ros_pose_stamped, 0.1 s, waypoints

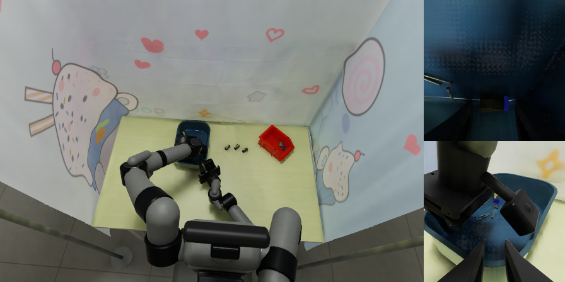R 412 104 76, 82 54 -18, 55 -84 0, 20. L 456 215 27, -5 32 -95, -99 -14 0, 41. Camera -100 34 1182, 49 2 -87, 8 -100 2
right_pose: {position: {x: 0.4117, y: 0.1036, z: 0.0758}, orientation: {x: -0.736, y: -0.220, z: -0.613, w: 0.182}}
right_gripper: {position: 0.0202}
left_pose: {position: {x: 0.4565, y: 0.2149, z: 0.0273}, orientation: {x: -0.746, y: 0.645, z: 0.126, w: 0.106}}
left_gripper: {position: 0.0414}

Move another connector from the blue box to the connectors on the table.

right_pose: {position: {x: 0.4074, y: 0.1037, z: 0.0665}, orientation: {x: -0.746, y: -0.229, z: -0.597, w: 0.184}}
right_gripper: {position: 0.0205}
left_pose: {position: {x: 0.4564, y: 0.2175, z: 0.0213}, orientation: {x: -0.745, y: 0.646, z: 0.125, w: 0.108}}
left_gripper: {position: 0.0419}
